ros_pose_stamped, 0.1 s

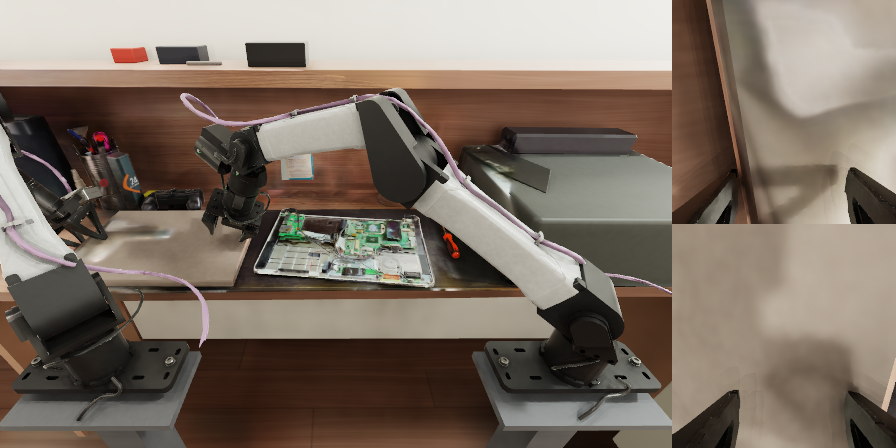R 297 232 42, 21 43 -88, 11 -90 -42, 54. L 298 531 26, 14 -45 -88, -7 -90 44, 54. Camera -249 2 417, 84 0 -54, 0 -100 0
right_pose: {position: {x: 0.2973, y: 0.2321, z: 0.0425}, orientation: {x: -0.969, y: -0.029, z: -0.115, w: 0.218}}
right_gripper: {position: 0.0536}
left_pose: {position: {x: 0.2983, y: 0.5311, z: 0.0264}, orientation: {x: 0.970, y: -0.016, z: 0.077, w: 0.228}}
left_gripper: {position: 0.0543}

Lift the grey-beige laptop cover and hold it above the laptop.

right_pose: {position: {x: 0.2956, y: 0.2162, z: 0.0462}, orientation: {x: -0.972, y: -0.029, z: -0.107, w: 0.209}}
right_gripper: {position: 0.0543}
left_pose: {position: {x: 0.2983, y: 0.5297, z: 0.0268}, orientation: {x: 0.969, y: -0.017, z: 0.079, w: 0.233}}
left_gripper: {position: 0.0542}
